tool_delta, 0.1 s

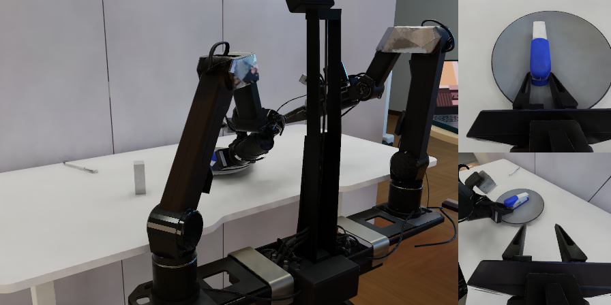R 162 259 1246, -91 37 17, 18 -1 98, 57. L -21 368 1145, -53 55 64, 79 6 61, 35. Camera 386, 0 28 96, 100 0 0

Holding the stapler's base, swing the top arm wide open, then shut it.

R500500500500500500501 L503516498494501495465
